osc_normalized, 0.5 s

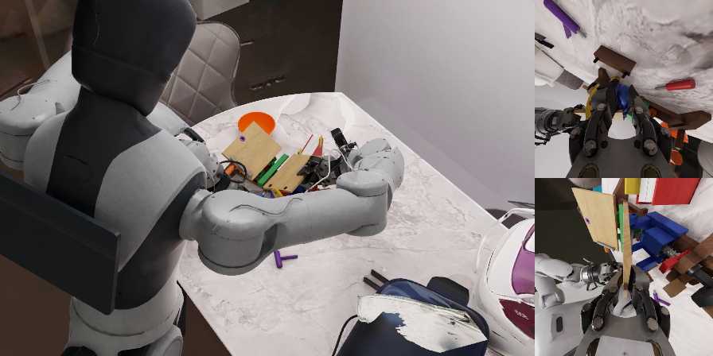R 491 -131 138, -5 84 -53, 5 -53 -84, 7. L 381 -40 63, 31 -53 -79, 19 85 -49, 14. Camera -613 -669 1398, 60 35 -72, 50 -87 0

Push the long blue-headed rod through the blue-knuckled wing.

[0.001, -0.002, -0.001, 0.000, 0.000, 0.000, 1.00, 0.045, -0.006, 0.012, -0.003, -0.005, 0.007, 1.00]
